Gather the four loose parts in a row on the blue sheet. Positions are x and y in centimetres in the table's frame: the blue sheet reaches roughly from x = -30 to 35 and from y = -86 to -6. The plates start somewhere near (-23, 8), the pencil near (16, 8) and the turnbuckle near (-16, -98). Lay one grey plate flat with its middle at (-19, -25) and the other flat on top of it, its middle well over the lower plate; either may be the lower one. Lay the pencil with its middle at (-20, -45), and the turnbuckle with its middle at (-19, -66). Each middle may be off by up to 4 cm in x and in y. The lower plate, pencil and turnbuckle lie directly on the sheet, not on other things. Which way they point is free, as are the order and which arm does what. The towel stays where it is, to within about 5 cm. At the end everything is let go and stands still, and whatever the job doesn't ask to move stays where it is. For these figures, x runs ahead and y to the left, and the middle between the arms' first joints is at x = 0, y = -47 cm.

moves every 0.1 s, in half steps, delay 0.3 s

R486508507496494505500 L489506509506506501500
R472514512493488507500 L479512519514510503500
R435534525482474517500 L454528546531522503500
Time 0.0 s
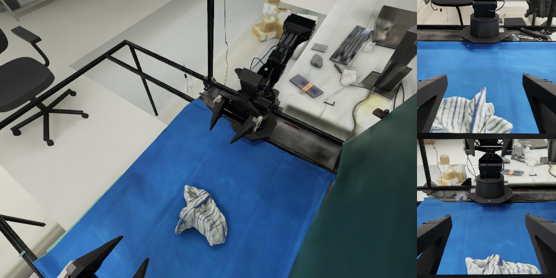C559 R462609253556500583583500444066 L508616323441505419419498559066

R407548531475464524500 L435538568542532505500
R381556532467456527493 L423540590551538504500
R371554527465452526493 L421540601556538501500
R369552516461452524492 L429542613559536494500
R366554506460452522495 L436546620559536487500
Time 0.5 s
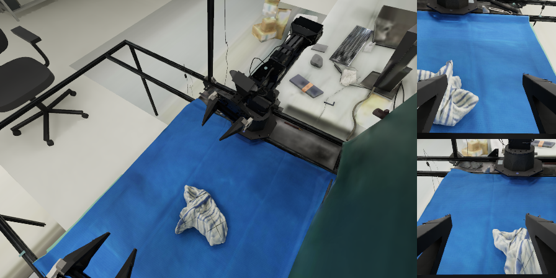C559 R450618257541518589591503458065 L500624333430521432429484568066

R369556492456454517493 L447550629553536479500
R369560484452454515495 L456550631553532474500
R373562472450454507494 L470552638550530467500
R379560463449454503500 L482554642546528462500
R383560451450454497494 L499552643539524457500
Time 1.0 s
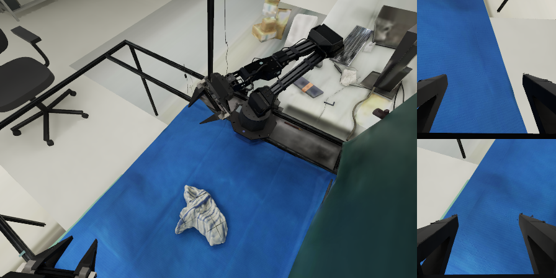C559 R420634259501552586599512491053 L486638360420552470445456571066

R390560444451456495495 L510554640534522453500
R397562432452454486493 L525554637524522450500
R402564426453456484495 L535556635518518447500
R410562416456456477493 L551556630508514447500
R421562411458456473495 L563556626501514448500
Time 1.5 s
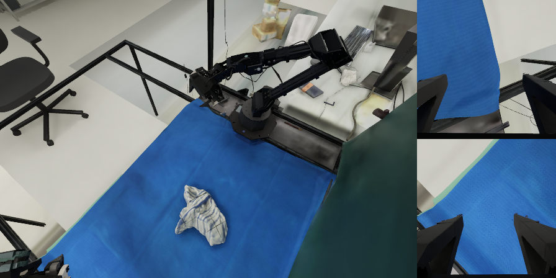C559 R394650248476581553597514522044 L487652392441581506442452566066

R433562408462456468494 L576556613489514452500
R443558408466460467500 L582556604484512455500
R456548421474466469495 L575548582481510465500
R468540435480472475500 L565538565479508473500
R478526457489480483500 L545522542484504484500
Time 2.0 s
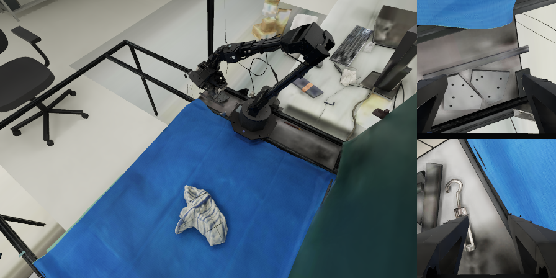C559 R377667227484598513587507550034 L501667419481597512433478571066

R485514474495488489500 L528512527489502491500
R489502488499496496500 L511502512495500496500
R491496497 L500496507
R492492503 L496492505
R493492504 L495492503
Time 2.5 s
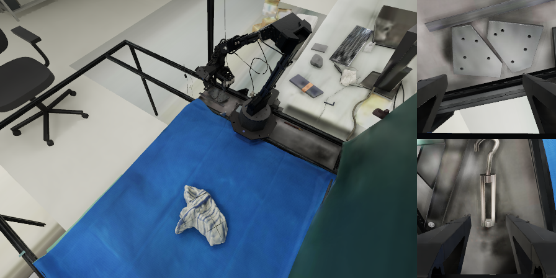C559 R372675215500600499577501564030 L514675430498600500435499576066

R493492504 L495492503
R493492504 L495492503
R495494503 L495494503
R497496502 L497494502
R497496499 L497496499
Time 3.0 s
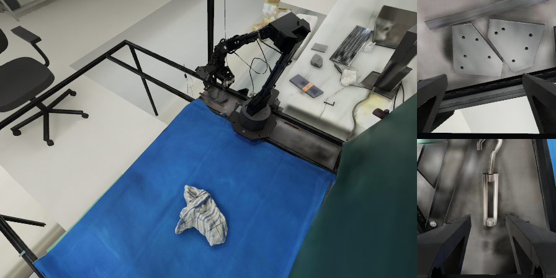C559 R372675214501600499577500564030 L514675430499600499435500576066

hold
L498496501
hold
hold
hold
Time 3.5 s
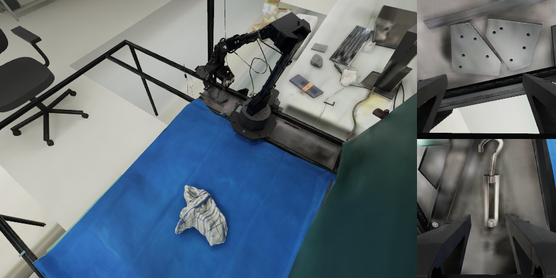C559 R371675215500600500577500564030 L514675431498600499435499576066

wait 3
R503516501 L493508497506504491500
R506530498 L487514495515510483500
R509550496499502498500 L467526501518512476500
R517562493 L453536512518512473500
R517556493 L456536520512510482500
R519548492497504495500 L463534520507506488500
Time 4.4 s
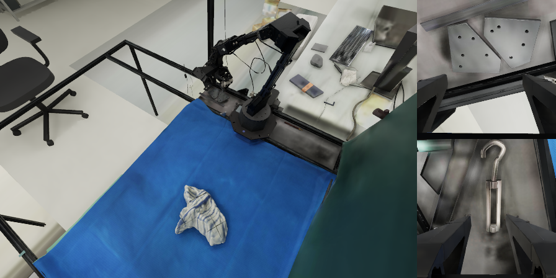C559 R370677215498600500577501563030 L513676431505600505440499580066

R517532493 L480534513504504495500
R514518496 L494538502
R514510496 L499536496
R516510494 L505536489
R514510496 L507524488
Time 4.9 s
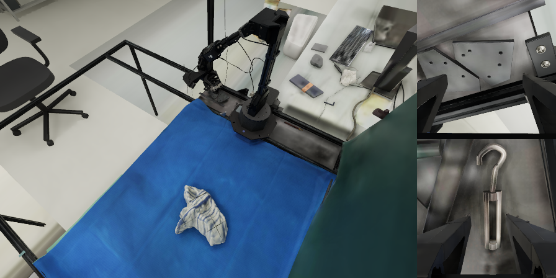C559 R371685215499600500578501563030 L505683434515598511447499585066

R514510496 L507516488
R511508498 L508510490
R506504498 L508510490
L508510490
L506508491
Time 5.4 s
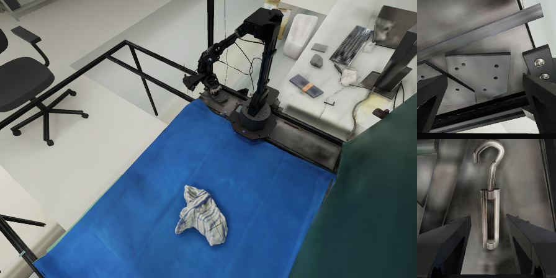C559 R372686214500600500578500563030 L505686435514598512447498585066

L504504492
L504504492
L502502496
hold
hold
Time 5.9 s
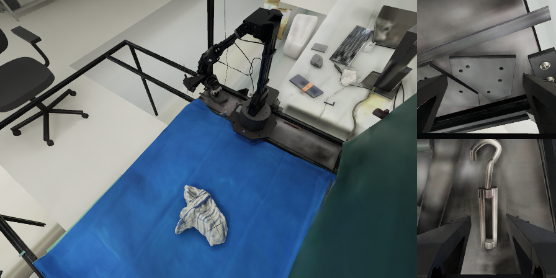C559 R373686214500600499578500562030 L505687434515598511446499584066

hold
R500508500 L501508502
R500516500 L503516501
R499524498 L503518501
R499526498 L503518501
R497520499 L501514502
R499516498 L501512502
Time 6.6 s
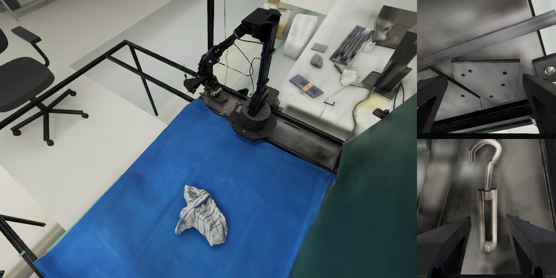C559 R373688214501600499578500562030 L506689433516598511446499584066

R499512498 L501506502
R499512498
R499508498 L503504501
R499506498 L503504501
R499506498
